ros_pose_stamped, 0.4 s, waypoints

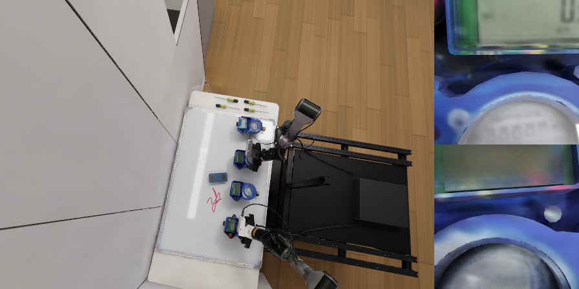R 196 -123 93, 46 1 -89, -1 -100 -2, 100. L 189 261 87, 47 -1 -88, -2 -100 1, 82. Camera 342 119 1288, 4 -24 -97, -99 -16 0
right_pose: {position: {x: 0.1956, y: -0.1234, z: 0.0929}, orientation: {x: -0.972, y: 0.006, z: -0.234, w: 0.007}}
right_gripper: {position: 0.0997}
left_pose: {position: {x: 0.1889, y: 0.2611, z: 0.0872}, orientation: {x: 0.970, y: -0.007, z: 0.243, w: 0.005}}
left_gripper: {position: 0.0817}

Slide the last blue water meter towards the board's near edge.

right_pose: {position: {x: 0.1956, y: -0.1234, z: 0.0929}, orientation: {x: -0.972, y: 0.005, z: -0.233, w: 0.008}}
right_gripper: {position: 0.1002}
left_pose: {position: {x: 0.1884, y: 0.2631, z: 0.0927}, orientation: {x: 0.968, y: -0.003, z: 0.251, w: 0.007}}
left_gripper: {position: 0.0467}
